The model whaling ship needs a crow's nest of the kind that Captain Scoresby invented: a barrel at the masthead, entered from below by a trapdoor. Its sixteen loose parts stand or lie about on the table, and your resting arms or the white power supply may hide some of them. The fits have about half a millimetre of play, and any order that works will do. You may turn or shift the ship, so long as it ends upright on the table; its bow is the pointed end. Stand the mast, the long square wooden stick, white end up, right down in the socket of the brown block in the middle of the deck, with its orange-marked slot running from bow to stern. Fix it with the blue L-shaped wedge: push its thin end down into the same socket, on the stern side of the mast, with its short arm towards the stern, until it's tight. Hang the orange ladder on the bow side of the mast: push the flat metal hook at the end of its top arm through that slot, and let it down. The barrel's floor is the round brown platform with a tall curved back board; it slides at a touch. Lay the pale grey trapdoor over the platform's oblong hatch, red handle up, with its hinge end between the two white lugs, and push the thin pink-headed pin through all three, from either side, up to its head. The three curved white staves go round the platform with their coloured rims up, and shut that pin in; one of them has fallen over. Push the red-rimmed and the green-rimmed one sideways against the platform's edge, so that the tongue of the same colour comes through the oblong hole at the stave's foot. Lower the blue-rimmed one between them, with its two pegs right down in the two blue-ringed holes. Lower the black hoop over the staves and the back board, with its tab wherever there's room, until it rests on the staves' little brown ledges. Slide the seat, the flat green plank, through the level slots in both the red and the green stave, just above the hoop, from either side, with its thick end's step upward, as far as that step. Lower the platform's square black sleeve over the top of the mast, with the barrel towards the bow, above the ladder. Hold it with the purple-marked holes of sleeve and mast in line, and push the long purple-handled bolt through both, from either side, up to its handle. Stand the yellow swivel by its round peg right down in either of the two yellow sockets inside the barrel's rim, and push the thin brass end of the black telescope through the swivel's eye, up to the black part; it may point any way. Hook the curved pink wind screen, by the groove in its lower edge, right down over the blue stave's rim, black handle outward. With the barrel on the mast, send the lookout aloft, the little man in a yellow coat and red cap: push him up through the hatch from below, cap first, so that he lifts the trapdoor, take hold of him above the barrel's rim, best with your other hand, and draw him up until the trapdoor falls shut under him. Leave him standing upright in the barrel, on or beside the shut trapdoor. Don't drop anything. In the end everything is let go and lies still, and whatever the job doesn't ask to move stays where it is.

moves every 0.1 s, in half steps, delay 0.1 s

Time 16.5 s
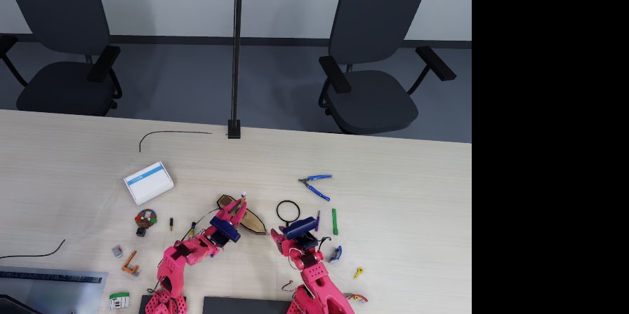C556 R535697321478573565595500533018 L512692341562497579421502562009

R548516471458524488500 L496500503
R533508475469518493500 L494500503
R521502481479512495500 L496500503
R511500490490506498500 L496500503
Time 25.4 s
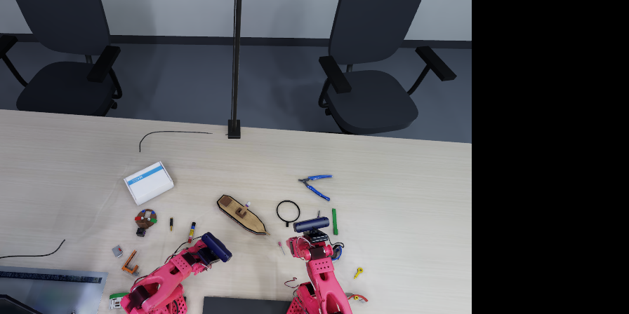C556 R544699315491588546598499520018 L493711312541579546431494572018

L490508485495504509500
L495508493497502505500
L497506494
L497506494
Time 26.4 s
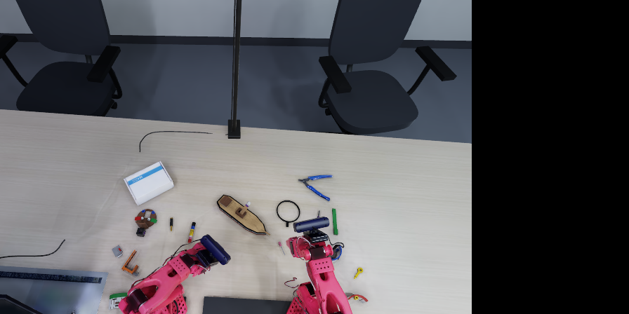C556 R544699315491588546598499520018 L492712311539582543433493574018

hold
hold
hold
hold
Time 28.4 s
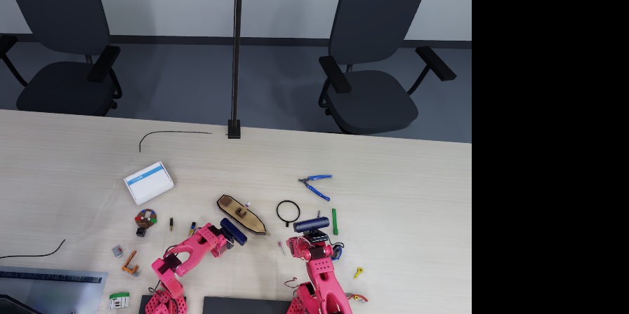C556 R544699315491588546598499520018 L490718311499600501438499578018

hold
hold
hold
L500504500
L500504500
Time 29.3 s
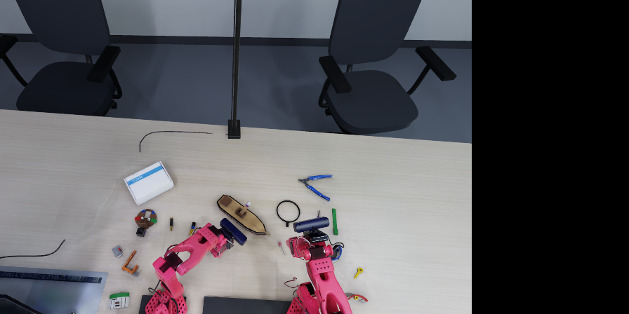C556 R544699315491588546598499520018 L490720311499600501437499578018

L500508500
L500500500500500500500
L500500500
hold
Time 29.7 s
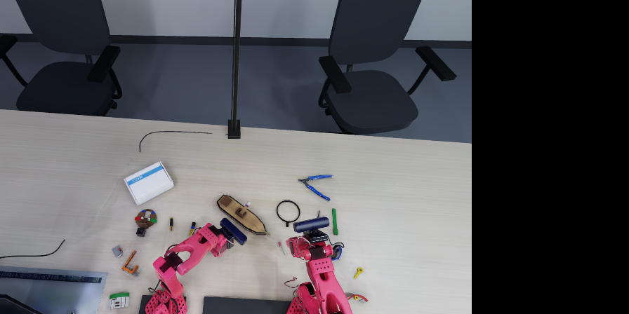C556 R544699315491588546598499520018 L490720312499600501437499578018

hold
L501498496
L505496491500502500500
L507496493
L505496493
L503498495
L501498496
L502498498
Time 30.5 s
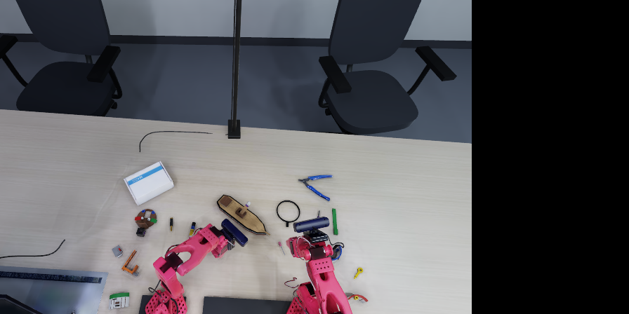C556 R544699315491588546598499520018 L491720311499600501439499579018

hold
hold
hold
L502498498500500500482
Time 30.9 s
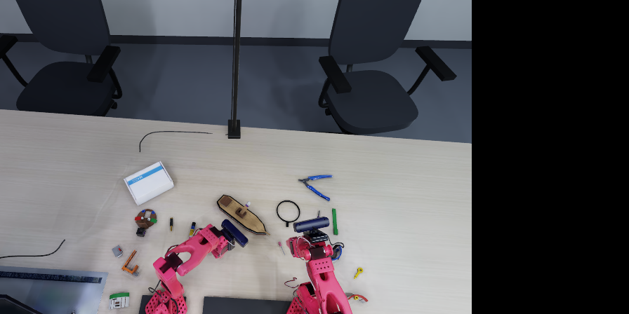C556 R544699315491588546598499520018 L491719311499600501438498579018

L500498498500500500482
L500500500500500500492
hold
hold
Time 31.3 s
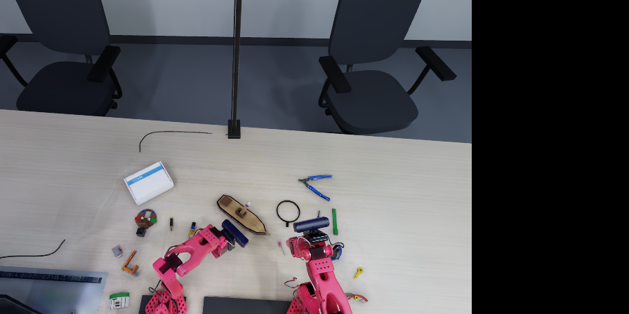C556 R544699315491588546598499520018 L491719310499600501438498579000

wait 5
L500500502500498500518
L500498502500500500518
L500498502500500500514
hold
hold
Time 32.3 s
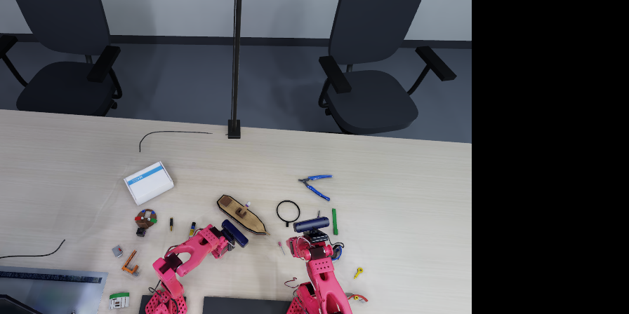C556 R544699315491588546598499520018 L491719310499600501438499579017

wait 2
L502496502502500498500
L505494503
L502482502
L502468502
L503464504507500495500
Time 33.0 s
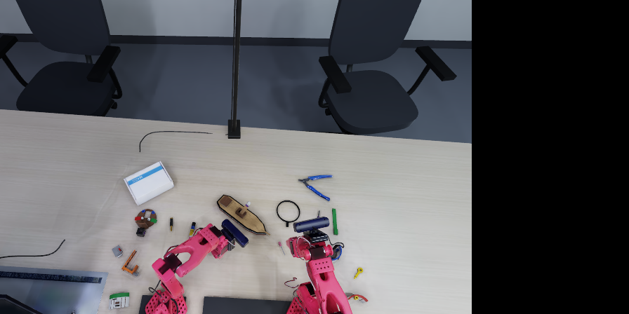C556 R544699315491588546598499520018 L491716310498600500438499579017

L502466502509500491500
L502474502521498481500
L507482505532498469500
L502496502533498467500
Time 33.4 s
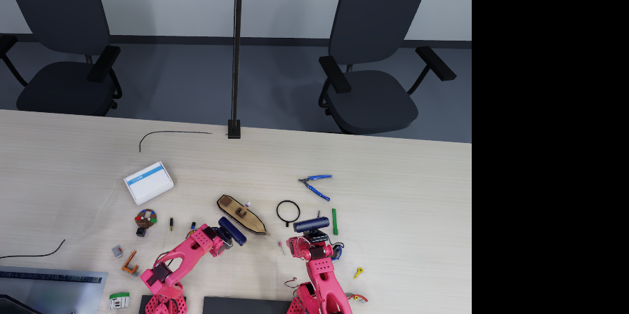C556 R544699315491588546598499520018 L492710311513598516437495578017

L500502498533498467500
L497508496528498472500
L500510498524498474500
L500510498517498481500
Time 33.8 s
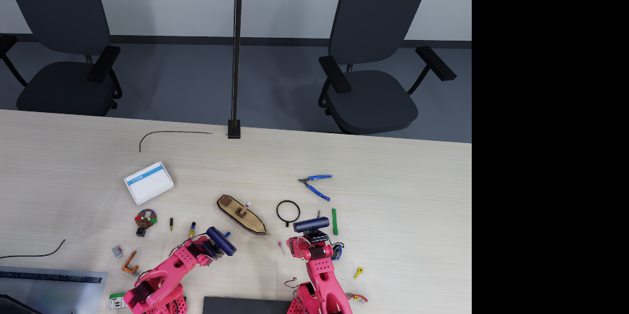C556 R544699315491588546598499520018 L492710312534586538435492575017

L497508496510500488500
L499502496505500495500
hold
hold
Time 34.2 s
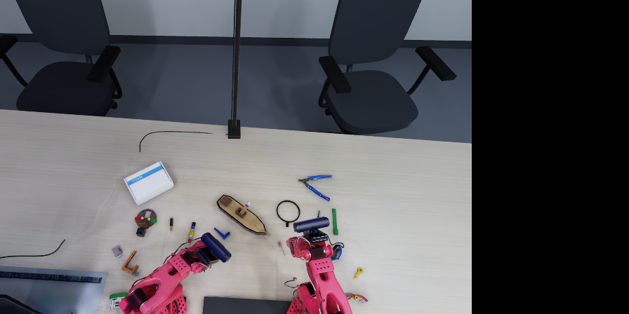C556 R544699315491588546598499520018 L492711311538582542434491575017

hold
L501502506497498505506
L499504510491498509506
L507502521484496517500
L512502527477496522500
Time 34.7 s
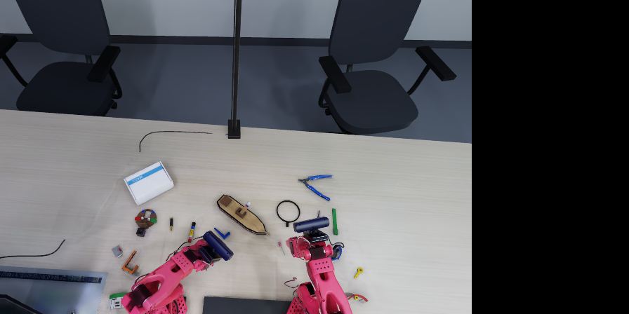C556 R544699315491588546598499520018 L493712313529589534434493575023

L513500532477494522500
L513502534475496522500
L513504534475496522500
L513504532477496520500
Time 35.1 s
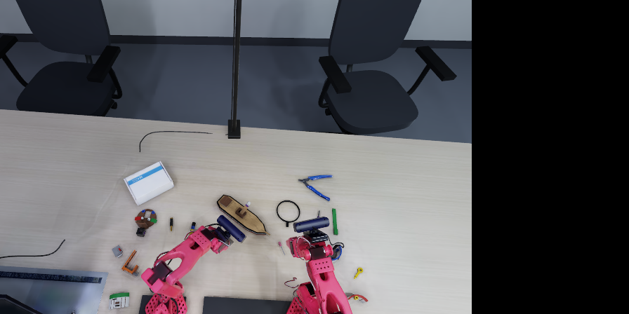C556 R544699315491588546598499520018 L495713318514597518432496574023

L512502528480496515500
L510502525484498513500
L507500521487498510500
L505502518489498508500
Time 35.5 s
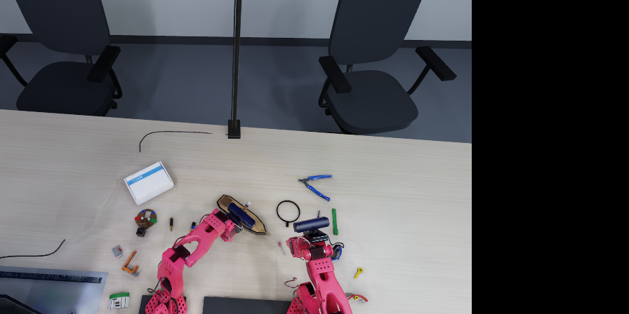C556 R544699315491588546598499520018 L498714322502600504431498573023

L504506512493500505500
L501508510494500503500
L499514506
L499520504
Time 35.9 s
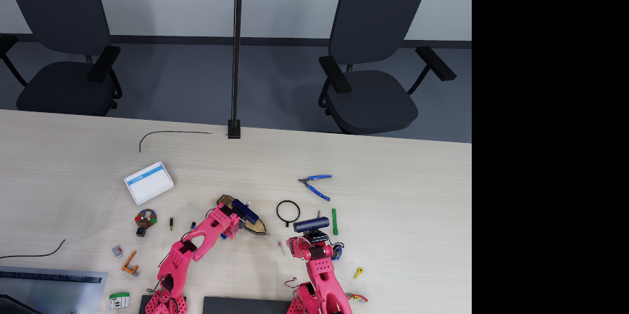C556 R544699315491588546598499520018 L498715324499600500431499572023

L496522501
L494520499
L498514498
L501512496
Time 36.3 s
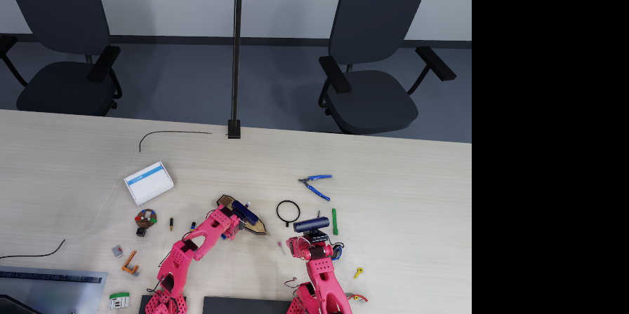C556 R544699315491588546598499520018 L499718324499600501431499572023

L503506495500500500500
L506500497
L506500497
L505502495
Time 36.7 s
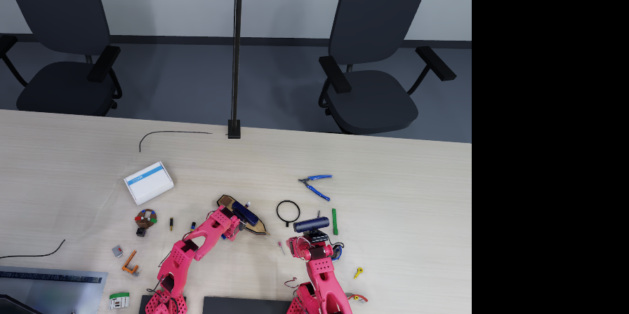C556 R544699315491588546598499520018 L499719324499600501431499573023

hold
hold
hold
hold
L500502500500500500477
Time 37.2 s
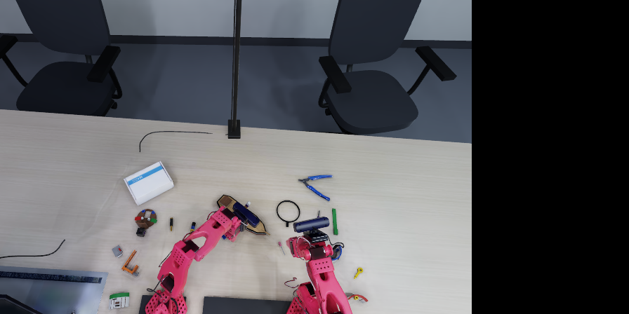C556 R544699315491588546598499520018 L499719323499600501431499573023

L500500500500500500477
L500500500500500500488
L500500500500500500494
L500500500500500500494
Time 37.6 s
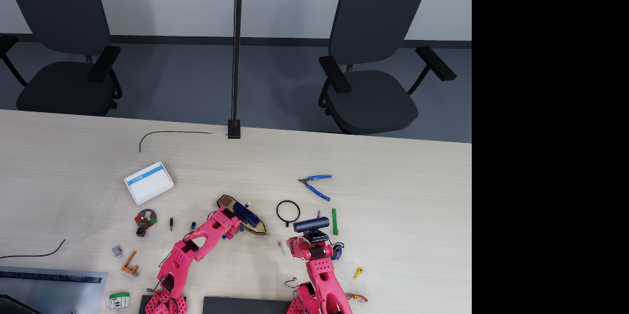C556 R544699315491588546598499520018 L499719323499600501431499573007

L500500500500500500494
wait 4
L500490500
L500480500
L499474506505490495494
L500472514511482490494
L499478518521464481494
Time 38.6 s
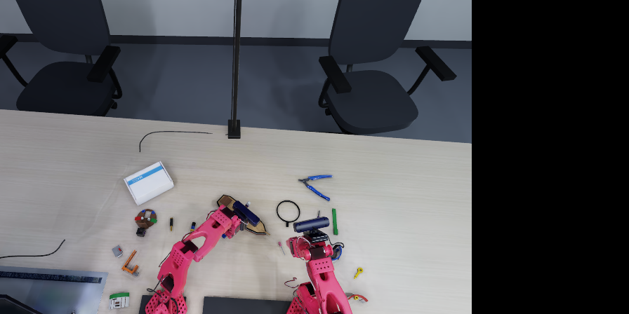C556 R544699315491588546598499520018 L500715324502600504427499569007

L496490517524448472494
L493490521527440466494
L493490523526436460494
L494486529525436452494
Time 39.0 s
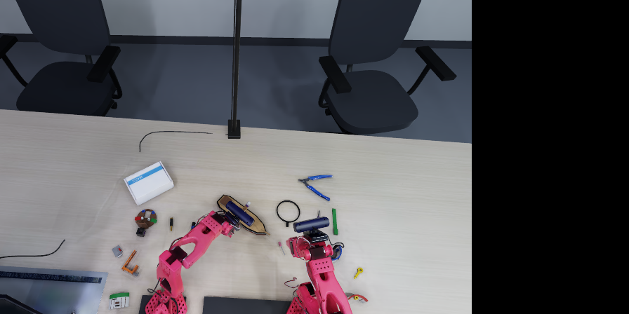C556 R544699315491588546598499520018 L500712328521594528406511532007

L497484533523436448494
L497478535520438442494
L497472537519442439494
L493464533519446437494
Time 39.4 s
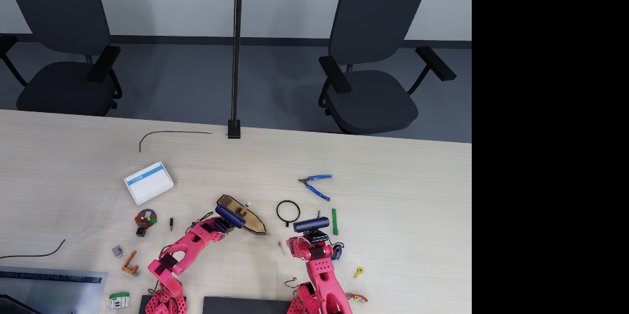C556 R544699315491588546598499520018 L501708336538574556414550492007

L488460530516450433494
L485456524516456429494
L483454519514462429494
L489462524511472440494
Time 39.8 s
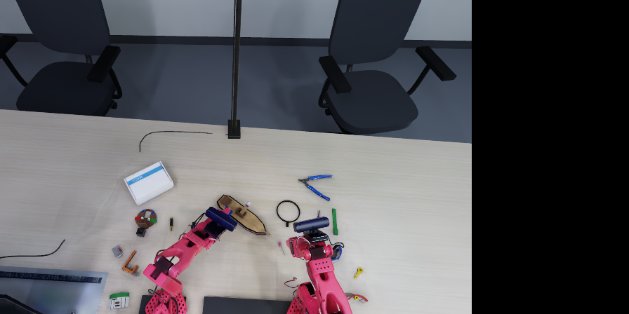C556 R544699315491588546598499520018 L499699341547543577458588477007

L497472531509480450494
L501488534505486465494
L508492537507492477494
L509500531504496489494
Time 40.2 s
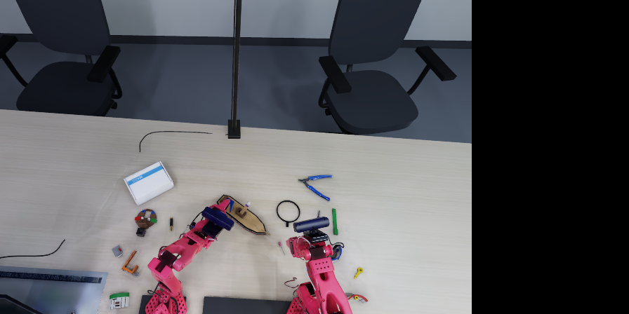C556 R544699315491588546598499520018 L500697348548527583486596477007

L506504525
L502498516
L497494509
L497494505
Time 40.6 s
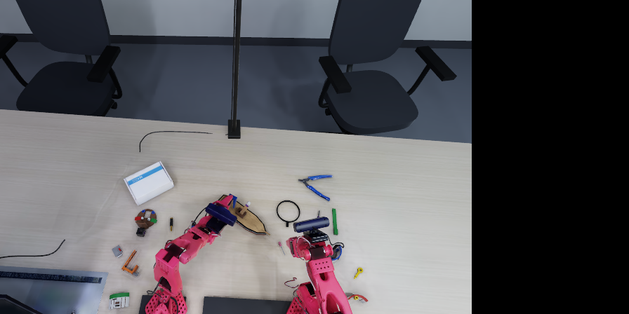C556 R544699315491588546598499520018 L501697350548527583487596477007

L497494505
L497494505
L497492505
L496494503
L498496502
hold
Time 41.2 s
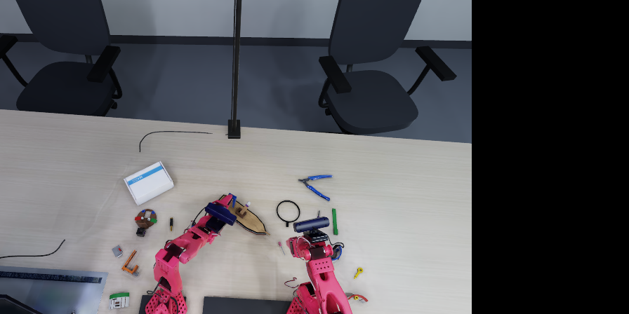C556 R544699315491588546598499520018 L501697350548526584487597477007

hold
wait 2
L505504495
L510508488498504500494
L514506486498506500494
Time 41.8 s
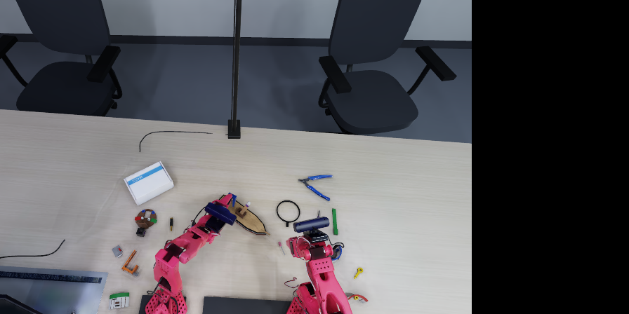C556 R544699315491588546598499520018 L501696351548524584488597479007

L516508485496506501494
L516508483496506499494
L514508484496506499494
L512508486496506501494
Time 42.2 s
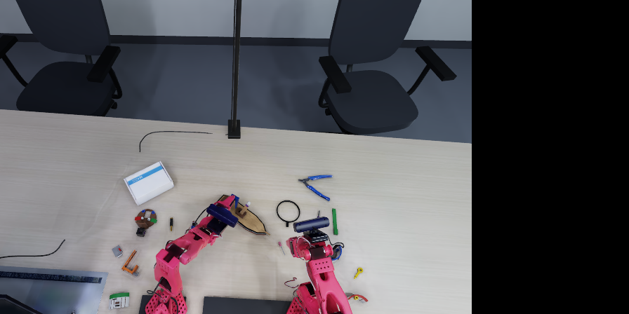C556 R544699315491588546598499520018 L503697349551525582488597478007

L512510486498506500494
L512510486498506500494
L508510489
L505510491
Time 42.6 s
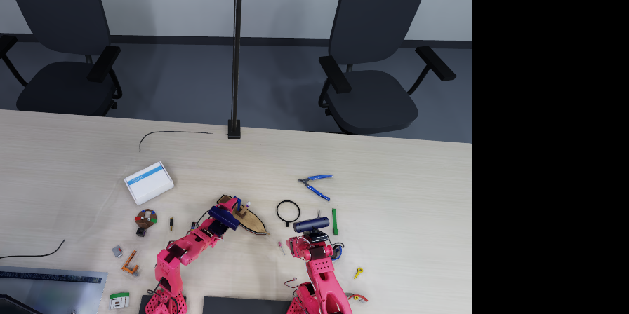C556 R544699315491588546598499520018 L505697347553524581488597479007

L507508491
L507508491
L503508493
L503508493
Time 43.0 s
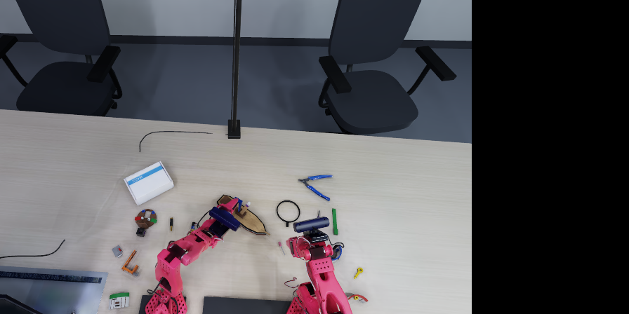C556 R544699315491588546598499520018 L505697347554524581488597479007

L503508493
L501506496
L502506498
L502504498
hold
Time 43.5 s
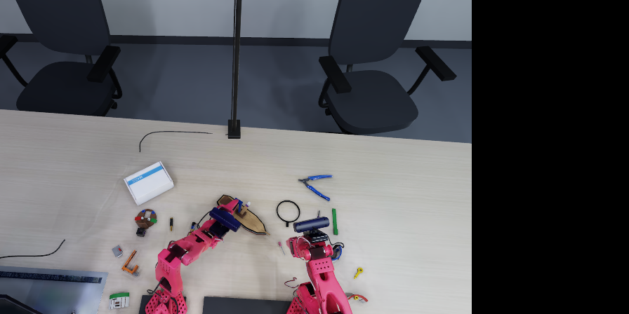C556 R544699315491588546598499520018 L506698346554525580488597478007

hold
L494502501
L490506503498496500494
L491506505
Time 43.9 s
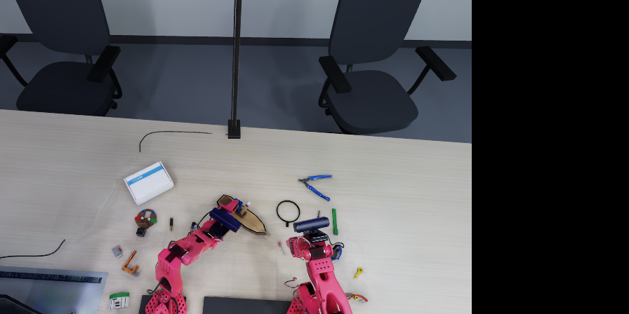C556 R544699315491588546598499520018 L506698346554525580488597478007

L497506505
L499510504502500500494
L505508503
L508508501500502500494
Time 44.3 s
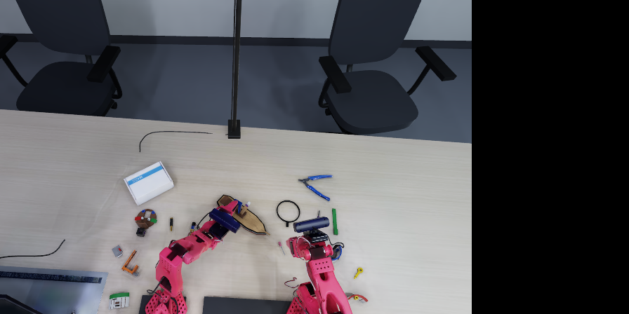C556 R544699315491588546598499520018 L505700346554524581489597479007

L504510499500502502494
L498514498502500502494
L497514496502500502494
L497510496504500501494
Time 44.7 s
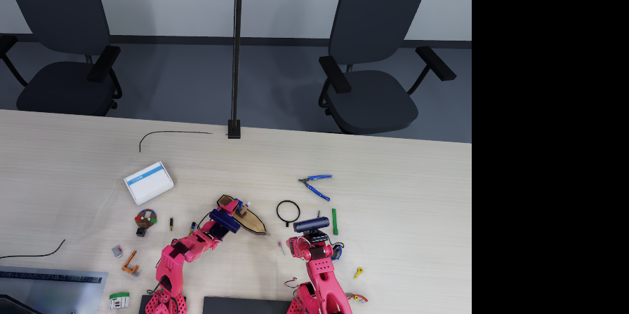C556 R544699315491588546598499520018 L506700347554521581491598482007

L497510494504500499494
L497510494504500499494
L497510494504500501494
L497512494502500500494
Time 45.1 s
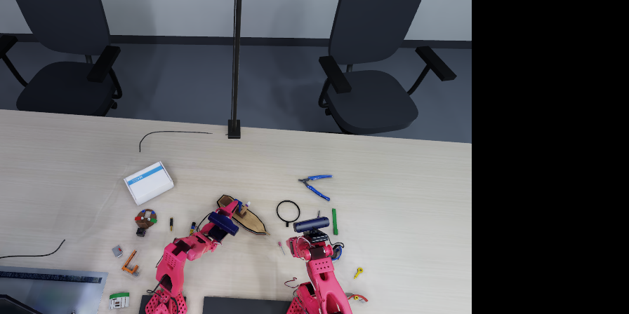C556 R544699315491588546598499520018 L505700346555514582494599487007

L497512494502500500494
L497512494502500502494
L497512492504500499494
L497512492504500499494
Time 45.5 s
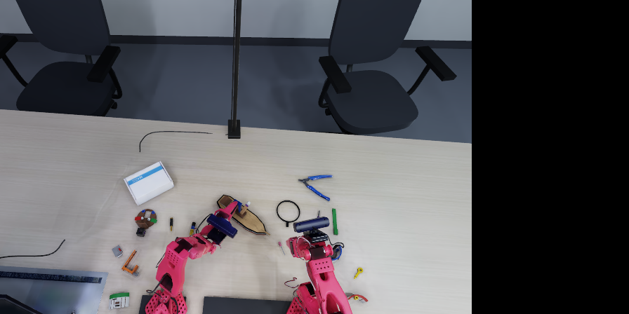C556 R544699315491588546598499520018 L505700346555509583497600491007

L497512494504500501494
L499510496504500499494
L499510496504500499494
L499510496504500499494
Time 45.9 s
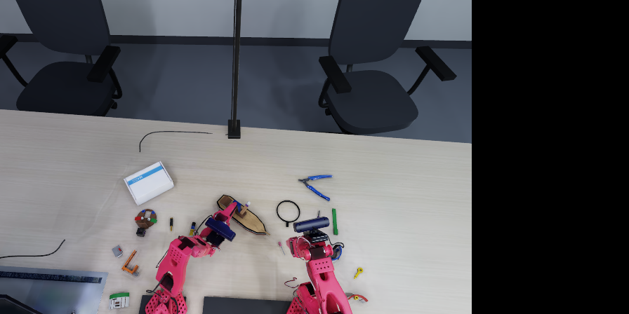C556 R544699315491588546598499520018 L504700345555502583501600496007

L499510496504500499494
L499512496504500499494
L499514496
L502516498
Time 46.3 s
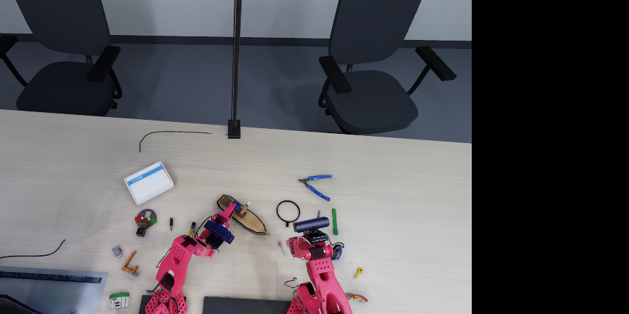C556 R544699315491588546598499520018 L504700345555497583504600501007

L502514498
L502512498
L502510498
L502510498
